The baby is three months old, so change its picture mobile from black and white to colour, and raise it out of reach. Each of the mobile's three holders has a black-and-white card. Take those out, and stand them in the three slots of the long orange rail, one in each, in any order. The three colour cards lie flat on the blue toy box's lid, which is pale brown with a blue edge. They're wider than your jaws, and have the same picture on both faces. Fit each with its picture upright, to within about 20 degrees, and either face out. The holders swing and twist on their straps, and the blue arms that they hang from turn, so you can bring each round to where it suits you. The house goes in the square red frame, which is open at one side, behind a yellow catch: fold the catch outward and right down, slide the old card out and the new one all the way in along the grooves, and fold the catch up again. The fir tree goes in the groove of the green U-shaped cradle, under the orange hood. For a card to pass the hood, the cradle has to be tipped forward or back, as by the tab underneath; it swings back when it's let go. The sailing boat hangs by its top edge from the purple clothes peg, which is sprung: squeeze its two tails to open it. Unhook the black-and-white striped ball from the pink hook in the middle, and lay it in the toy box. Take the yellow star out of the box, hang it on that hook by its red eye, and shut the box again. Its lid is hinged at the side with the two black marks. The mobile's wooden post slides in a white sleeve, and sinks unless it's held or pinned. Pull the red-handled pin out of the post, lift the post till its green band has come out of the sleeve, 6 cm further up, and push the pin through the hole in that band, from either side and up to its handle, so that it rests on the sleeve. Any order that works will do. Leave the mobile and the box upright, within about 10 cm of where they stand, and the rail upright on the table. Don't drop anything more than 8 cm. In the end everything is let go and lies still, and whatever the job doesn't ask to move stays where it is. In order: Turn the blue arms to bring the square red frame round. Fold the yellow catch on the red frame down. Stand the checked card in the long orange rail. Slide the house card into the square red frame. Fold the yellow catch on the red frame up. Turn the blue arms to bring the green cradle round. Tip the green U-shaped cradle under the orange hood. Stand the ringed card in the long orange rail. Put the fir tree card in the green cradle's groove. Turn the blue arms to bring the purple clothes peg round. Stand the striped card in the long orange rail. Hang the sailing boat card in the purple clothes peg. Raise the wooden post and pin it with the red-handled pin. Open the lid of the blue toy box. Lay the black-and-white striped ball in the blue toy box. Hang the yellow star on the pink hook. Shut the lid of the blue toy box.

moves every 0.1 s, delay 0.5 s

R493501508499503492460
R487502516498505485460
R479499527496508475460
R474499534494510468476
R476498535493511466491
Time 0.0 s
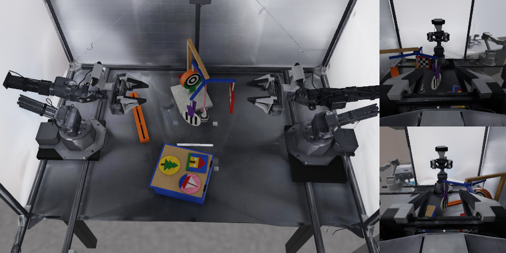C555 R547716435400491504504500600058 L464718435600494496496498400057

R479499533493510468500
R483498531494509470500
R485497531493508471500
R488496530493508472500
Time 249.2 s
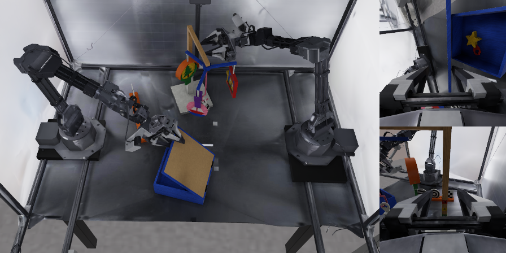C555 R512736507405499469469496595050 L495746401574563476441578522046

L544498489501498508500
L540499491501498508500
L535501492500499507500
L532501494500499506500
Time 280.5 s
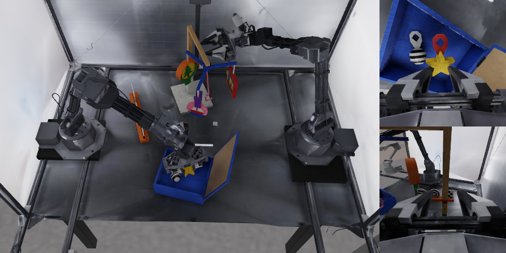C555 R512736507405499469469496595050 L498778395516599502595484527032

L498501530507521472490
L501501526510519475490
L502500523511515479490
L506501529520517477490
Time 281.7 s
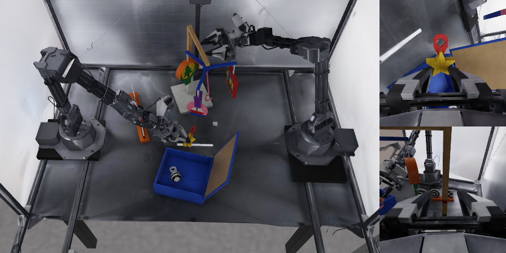C555 R512736507405499469469496595050 L499772423583554491542427447032

L501515544537496491490
L500515545537494493490
L500515546538492493490
L499511530524493496490
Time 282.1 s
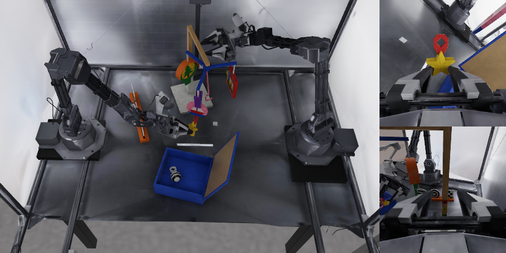C555 R512736507405499469469496595050 L502772436593536506525451416032

L500507515510496498490
L500505504
L499506501
L499506501
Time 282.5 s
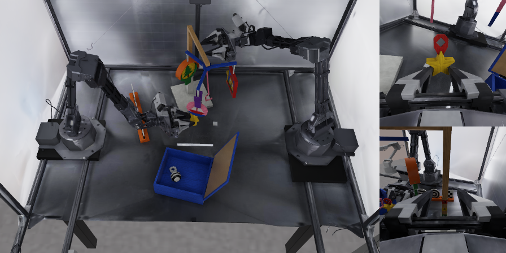C555 R512736507405499469469496595050 L504775451595518524526492404032

L499506501
L499506501
L499506501
L499506501
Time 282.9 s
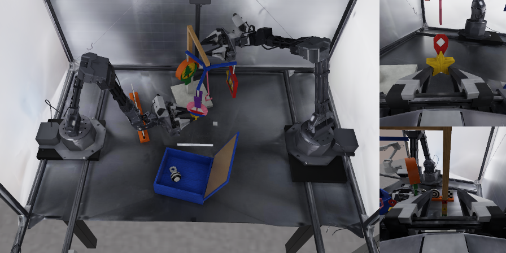C555 R512736507405499469469496595050 L504776455595513528529499404032

L499506501
L499506501
L499504501
L500502501
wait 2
L499502501
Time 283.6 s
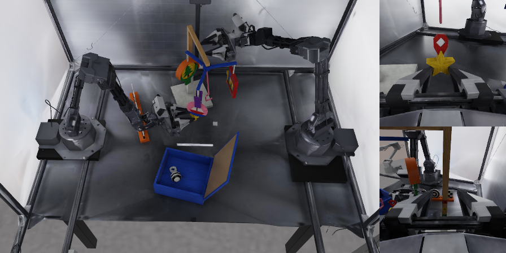C555 R512736507405499469469496595050 L504777455595514528529500404032

L499502501
L499502501
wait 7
L514500505
L527500510
L536499513
L538499513500500499490
L537497512
L533496510501501498490
L526495508
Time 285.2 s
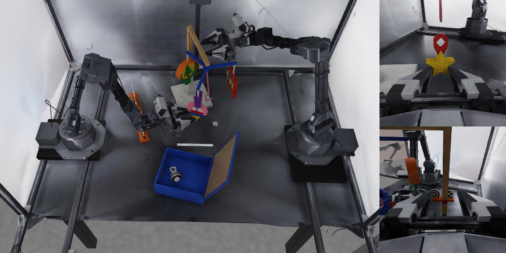C555 R512736507405499469469496595050 L507777457595514529529500404032

L517489505501500497490
L510481502501500495490
L507475500502500493490
L506469500502501492490
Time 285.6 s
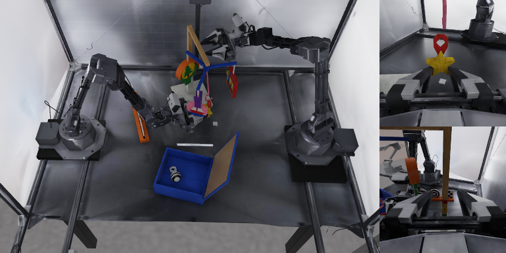C555 R512736507405499469469496595050 L520777461595513529529500404032

L505473500502501493490
L504477499501500494490
L503482500500500495490
L503483500500500496490
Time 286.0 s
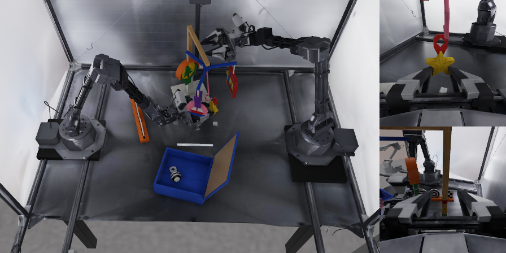C555 R512736507405499469469496595050 L523775463595510530530501404032

L503484499500500496490
L504484498500501496490
L503484499500501496490
L503484499500500497490
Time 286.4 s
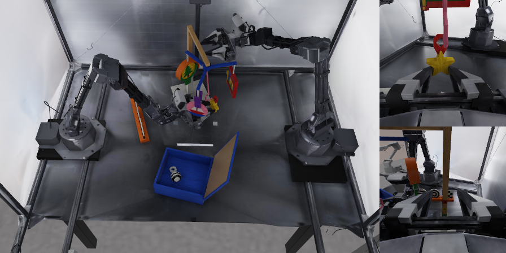C555 R512736507405499469469496595050 L524773463595507529529501404032

L503484500500500497490
L503485499500500497490
L503484499501501497490
L503484499501501497490
L503484499500500496490
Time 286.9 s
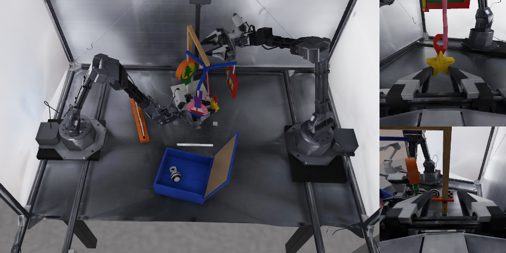C555 R512736507405499469469496595050 L524772463595507529529501404032

L503484500500500496490
L503484499500500496490
L503485499500500497490
L503486499500500497490
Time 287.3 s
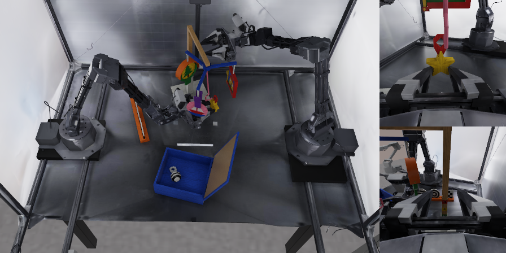C555 R512736507405499469469496595050 L524772463595507529529501404032

L503485499500501497490
L503486498500501497490
L503484499500501496490
L503485500500500497490
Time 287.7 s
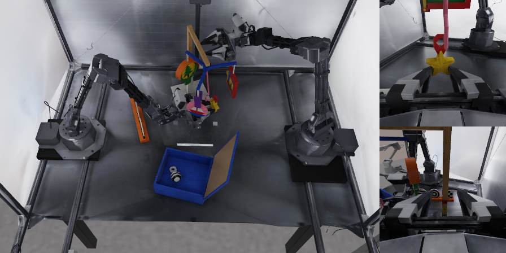C555 R512736507405499469469496595050 L524772463595507530530501405032

L503484499500500497490
L503485500500500497490
L503485498500501496490
L503485499500501496490
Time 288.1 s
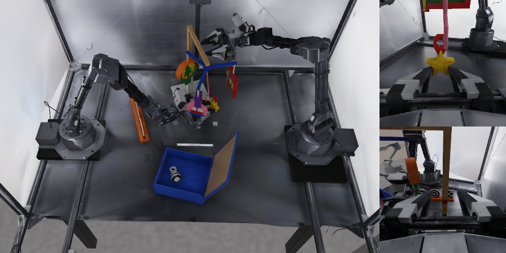C555 R512736507405499469469496595050 L524772463595507529529501404032

L503485500500500496490
L503486500500500497490
L503486500500500497490
L503486499500500497490
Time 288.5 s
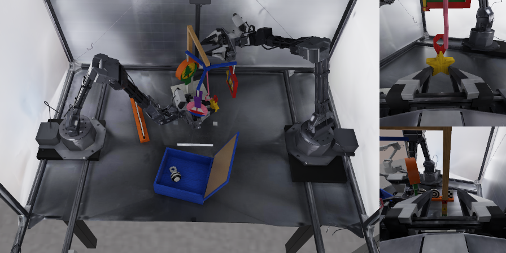C555 R512736507405499469469496595050 L524772463595507529529501404032

L503486500500500497490
L503486499500500497490
L503486498500501497490
L503486499500501497490
L503478496500501495490
L502471494500500494490
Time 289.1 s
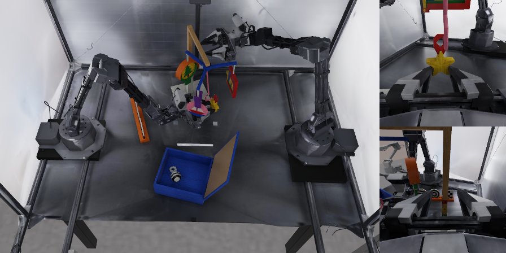C555 R512736507405499469469496595050 L524772463595506529529501404032

L502473494500500494490
L502479494500501495490
L502486494501501497490
L501486496500501497490
L501487495500501497490
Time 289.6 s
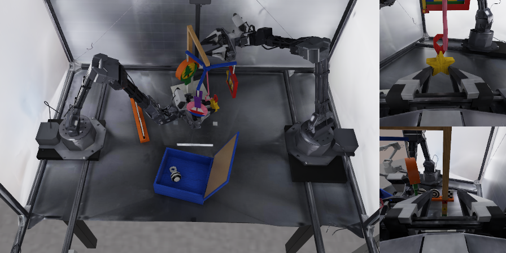C555 R512736507405499469469496595050 L524770463595505530530500405032

L501487495500501497490
L501487495
L501487495
L501487495
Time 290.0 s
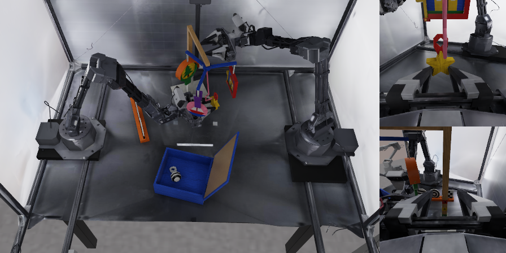C555 R512736507405499469469496595050 L524768463595504530530500405032

L501487495
L501491496
L501495497
L500498499
hold
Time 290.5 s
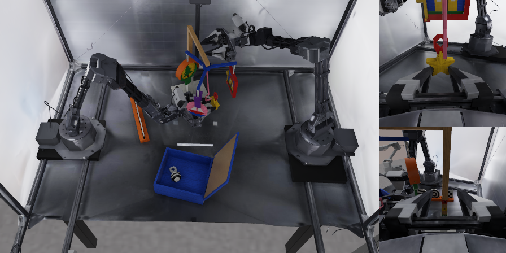C555 R512736507405499469469496595050 L524767463595503530530500405032

hold
hold
hold
hold
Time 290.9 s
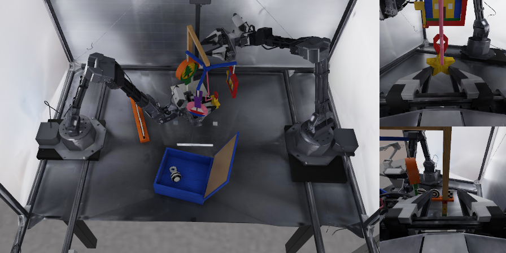C555 R512736507405499469469496595050 L525765462596501529529500404032

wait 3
L499504500
L498505500500500501490
L497508499500500502490
L496511499500500503490
L496510499
L498508500
L499507500
L499506500
L499506500
L499506500
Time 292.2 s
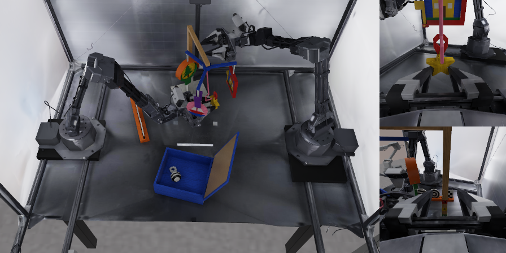C555 R512736507405499469469496595050 L524766461596502529529500404031

L499506500
L499506500
L500505500
L500506500
L500505500
L500504500
L500504500
L500504500
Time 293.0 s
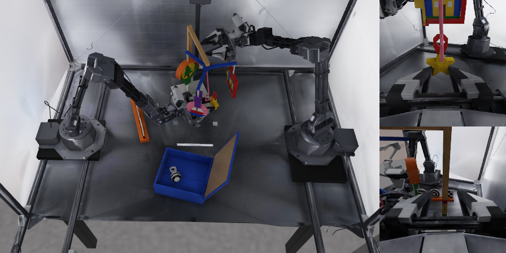C555 R512736507405499469469496595050 L523767461596502529529500404031

L500503500
hold
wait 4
L498502498
L495504496
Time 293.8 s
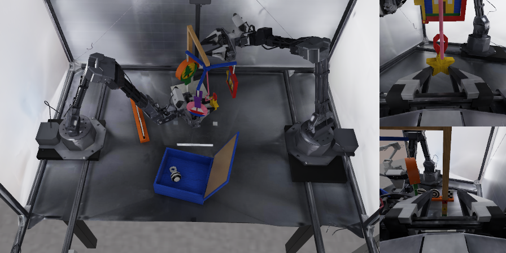C555 R512736507405499469469496595050 L523768461596503529529500404031

L493504495
L492504495
L492504498
L493505497
L495503498
L495503497
L493504497
L492504497
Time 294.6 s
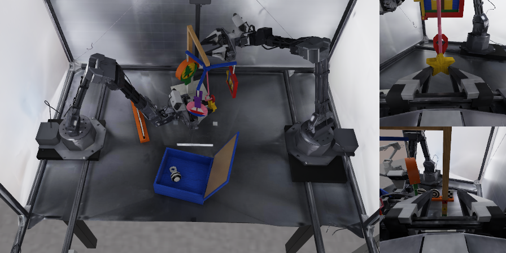C555 R512736507405499469469496595050 L521769460596503529529501404031

L492504496
L493504498
L496503498
L498503499
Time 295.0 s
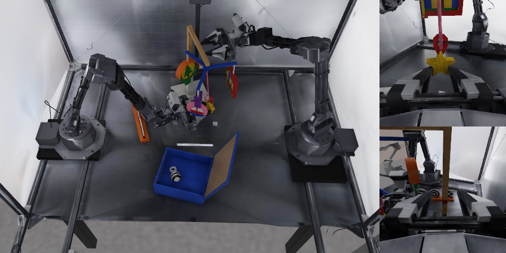C555 R512736507405499469469496595050 L519770459596503529529501404031

L498503500
L498503500
L498503500
L498503499
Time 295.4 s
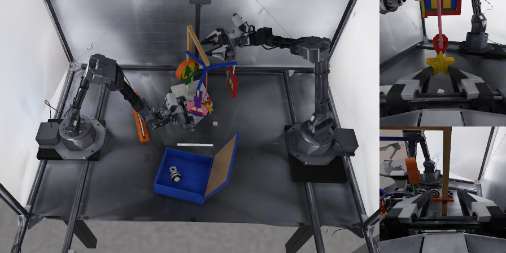C555 R512736507405499469469496595050 L518770459596502529529501404031

L498502500
L499502499
L499502500
L499502500
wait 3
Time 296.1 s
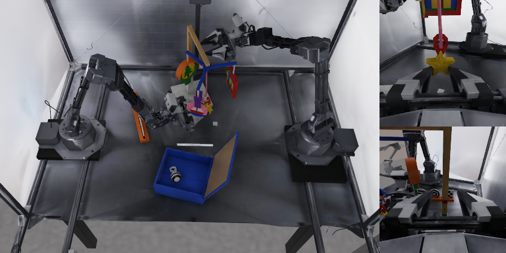C555 R512736507405499469469496595050 L517770459596502529529501404031

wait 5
L497500499
L494499498
L493499498
L493500498
L493500498
L492501497
L495500498
L498500499
hold
